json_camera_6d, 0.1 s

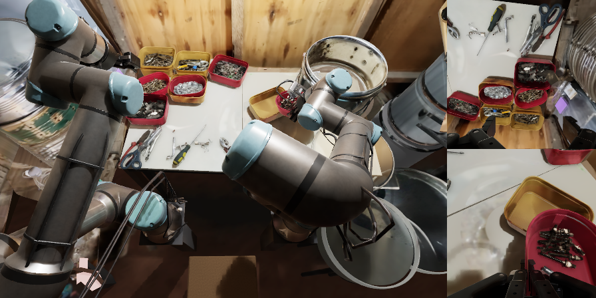R 280 -145 1021, -20 18 96, 54 -80 26, 3. L -312 -241 751, 0 -2 100, -100 5 0, 88. Camera 982, -2 -45 -89
{"right": {"position": [0.280, -0.145, 1.021], "rotation": [-0.820, -0.569, -0.062, 0.536, -0.802, 0.264], "gripper": 0.003}, "left": {"position": [-0.312, -0.241, 0.751], "rotation": [0.047, 0.999, 0.021, -0.999, 0.047, 0.005], "gripper": 0.088}}

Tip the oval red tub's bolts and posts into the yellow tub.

{"right": {"position": [0.272, -0.160, 1.029], "rotation": [-0.821, -0.568, -0.061, 0.536, -0.802, 0.264], "gripper": 0.000}, "left": {"position": [-0.312, -0.241, 0.751], "rotation": [0.047, 0.999, 0.021, -0.999, 0.047, 0.005], "gripper": 0.088}}
